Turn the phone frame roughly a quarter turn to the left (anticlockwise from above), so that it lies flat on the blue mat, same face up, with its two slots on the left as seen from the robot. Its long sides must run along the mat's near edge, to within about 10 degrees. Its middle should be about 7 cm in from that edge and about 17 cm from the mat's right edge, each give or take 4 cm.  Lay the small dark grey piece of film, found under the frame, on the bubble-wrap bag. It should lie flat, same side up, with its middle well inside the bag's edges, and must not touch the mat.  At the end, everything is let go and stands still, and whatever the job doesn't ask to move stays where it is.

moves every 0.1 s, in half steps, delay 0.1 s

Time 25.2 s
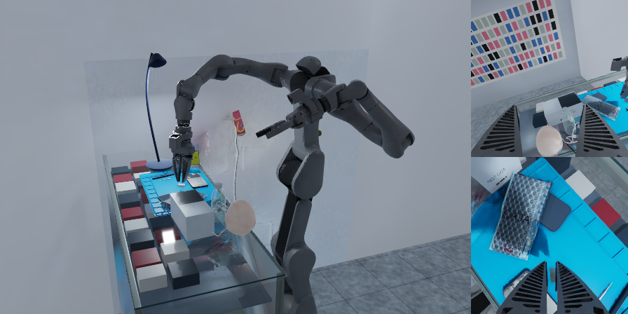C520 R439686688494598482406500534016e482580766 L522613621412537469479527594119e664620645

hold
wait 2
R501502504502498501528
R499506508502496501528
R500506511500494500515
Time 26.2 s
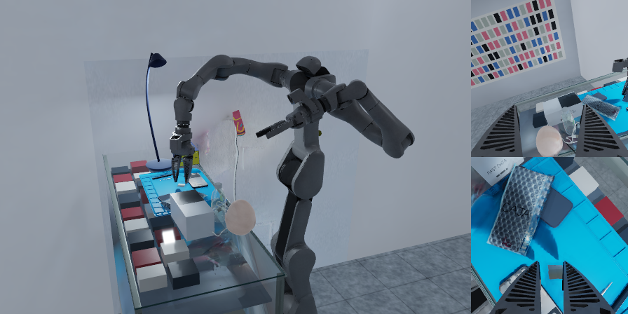C520 R439688691495598483405500530043e482580767 L522613621412537469479527594119e664620645

R496500505499498502500
R495500507501496503500e501486503
R494500506e502486501
R499496496
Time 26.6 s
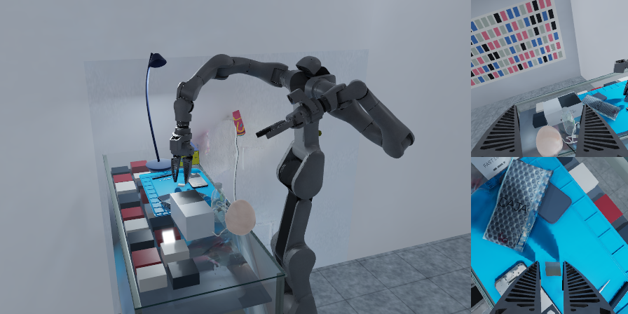C520 R438689693494599484404499529043e482579768 L522613621412537469479527594119e664620645

R503500499498498499500
R502502501499496497500
R497500503
R495500502
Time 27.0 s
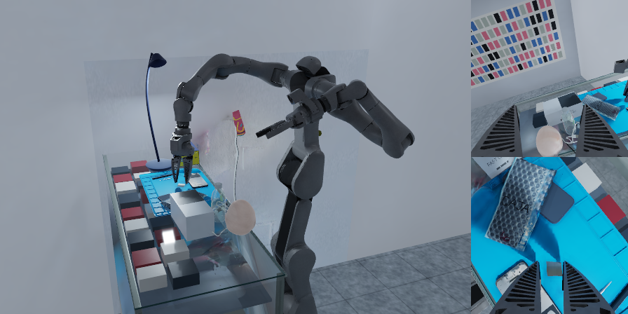C520 R439689693496599483404500527043e482579768 L522613621412537469479527594119e664620645

R496502505499498502500
R496502505
R494500506499498502500
R494498504
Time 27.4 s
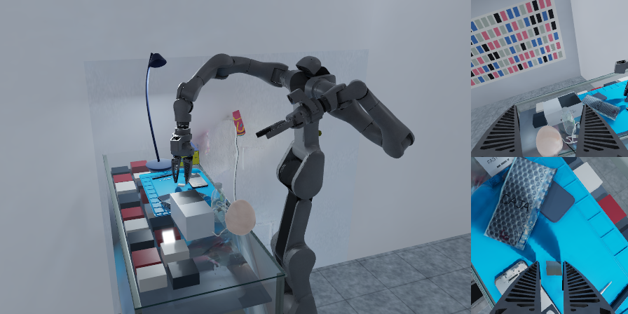C520 R439690694495598483403500526043e482578769 L522613621412537469479527594119e664620645

hold
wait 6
R498504499
R498506499
R498508499
